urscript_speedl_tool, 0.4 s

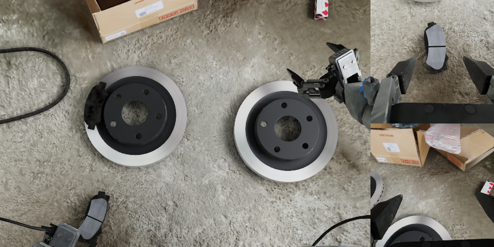R 253 1100 386, -45 57 68, 83 0 55, 101. L -222 1211 27, 22 86 45, 91 -1 -42, 68. Camera 1331, 0 98 22, 100 0 0

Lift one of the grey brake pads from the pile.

speedl(in_tool([0.000, 0.000, 0.000, 0.00, 0.00, 0.00]), a=5) # right
rq_move(0) # right
speedl(in_tool([-0.014, -0.001, 0.070, 0.01, -0.01, 0.01]), a=5) # left
rq_move(85) # left
